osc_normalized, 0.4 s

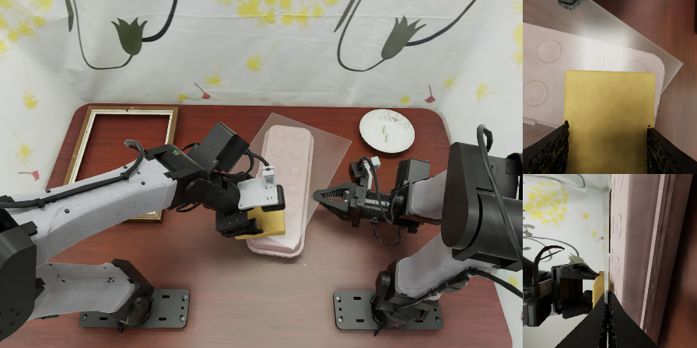R 210 -116 76, 26 96 -13, -2 -13 -99, 2. L 160 10 83, 2 -55 -84, -100 -6 2, 60. Camera -119 3 732, 50 0 -86, 1 -100 1

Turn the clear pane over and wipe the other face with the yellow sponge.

[0.000, 0.000, 0.000, 0.000, 0.000, 0.000, 1.00, -0.064, -0.035, 0.105, -0.017, -0.012, -0.016, -0.17]
